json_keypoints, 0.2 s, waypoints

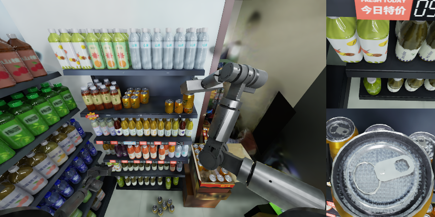R 632 -146 229, 79 17 -59, 22 -98 0, 57. L 628 541 -545, 73 1 -68, 1 -100 0, 96. Base. Camera 55 0 502, 83 1 -56, 0 -100 -1
{"right": {"points": [537.1, -167.0, 299.6, 623.6, -108.7, 228.9, 640.2, -183.5, 229.1]}, "left": {"points": [540.4, 540.4, -463.8, 628.9, 483.4, -545.3, 627.5, 599.2, -545.6]}, "base": [0.0, 0.0, 0.000]}

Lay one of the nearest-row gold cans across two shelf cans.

{"right": {"points": [551.4, -159.4, 299.0, 642.6, -121.0, 228.7, 650.3, -156.1, 228.9]}, "left": {"points": [540.2, 540.6, -464.9, 628.7, 483.5, -546.5, 627.4, 599.4, -546.7]}, "base": [-0.2, 0.0, 0.000]}
